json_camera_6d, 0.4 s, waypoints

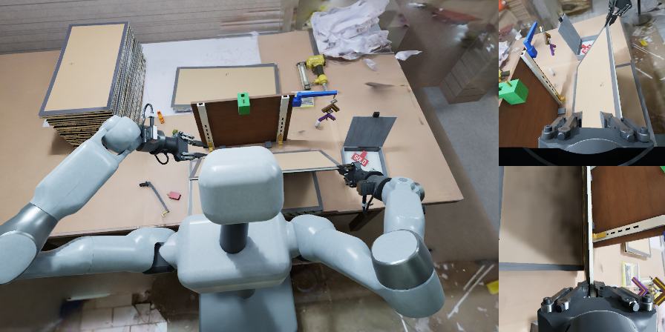R 335 6 1080, -29 -24 93, -6 -96 -27, 10. L -145 -51 956, 70 8 71, 9 97 -20, 29. Camera 1215, -1 -47 -88
{"right": {"position": [0.335, 0.006, 1.080], "rotation": [-0.954, 0.138, -0.267, -0.064, -0.961, -0.268], "gripper": 0.010}, "left": {"position": [-0.145, -0.051, 0.956], "rotation": [0.711, -0.207, -0.672, 0.091, 0.975, -0.204], "gripper": 0.029}}

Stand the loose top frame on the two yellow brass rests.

{"right": {"position": [0.333, -0.020, 1.075], "rotation": [-0.954, 0.131, -0.268, -0.079, -0.977, -0.197], "gripper": 0.000}, "left": {"position": [-0.108, -0.061, 0.953], "rotation": [0.690, -0.211, -0.693, 0.095, 0.975, -0.202], "gripper": 0.030}}
